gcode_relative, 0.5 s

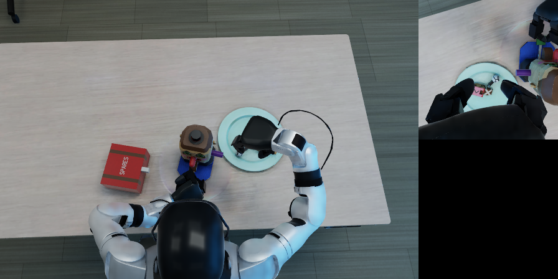R 287 -156 241, -10 0 -100, 23 97 -2, 37, tips -10 59 131, -12 103 130, -47 40 57. L 264 20 56, 83 2 -56, 3 -100 0, 0, tips 0 81 118, -1 86 123, 45 46 56. Camera 28 -32 1064, 34 -1 -94, -1 -100 1

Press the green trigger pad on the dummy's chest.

T1 G91 G1 X0.0 Y0.0 Z0.0 A0.0 B0.0 C0.0 S42.4
T2 G91 G1 X-0.7 Y0.1 Z-1.3
